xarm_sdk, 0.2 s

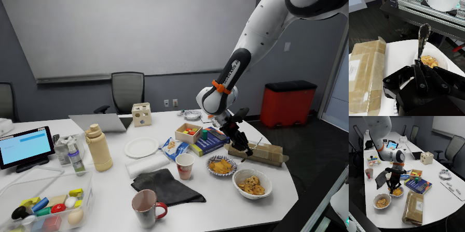R 359 -2 142, -66 -24 -72, -39 92 5, 7. Camera 18 590 630, 77 -48 -42, -56 -83 -7
arm.set_servo_cartesian([359.4, -1.9, 142.3, 175.6, -44.1, -153.9])
arm.set_gripper_position(64)

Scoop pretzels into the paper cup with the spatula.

arm.set_servo_cartesian([360.7, -1.1, 139.1, 175.3, -43.9, -153.4])
arm.set_gripper_position(3)
